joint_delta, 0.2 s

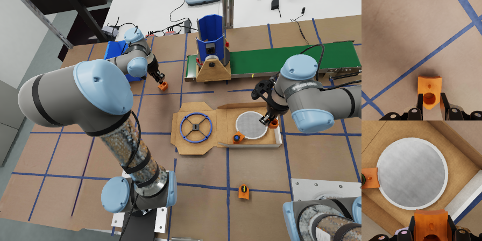R joints 100 -99 131 -122 -88 -33, 335 -175 113, 0 0 -100, 70 -72 0, 39. L joints -79 -112 -105 -52 90 228, 594 358 73, 0 0 -100, 59 81 0, 25. Camera -2 2 859, 40 24 -89, 9 -97 -22

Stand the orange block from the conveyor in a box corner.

R510454562484500480461 L500500500500500500499
